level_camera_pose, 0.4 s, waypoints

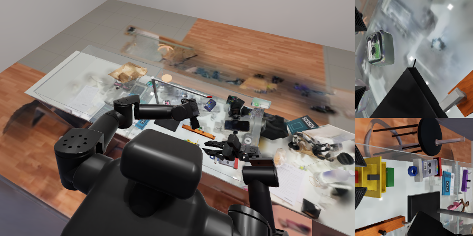R 154 791 278, -74 57 35, 42 0 91, 26. L 25 837 583, -23 78 58, -93 1 -37, 68. Camera 894, 0 86 51, 100 0 0
R538698320426557535542500591026 L506709396477578558407501463068

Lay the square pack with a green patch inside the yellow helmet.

R538698320426557535542499591026 L511711397468576556413500450069
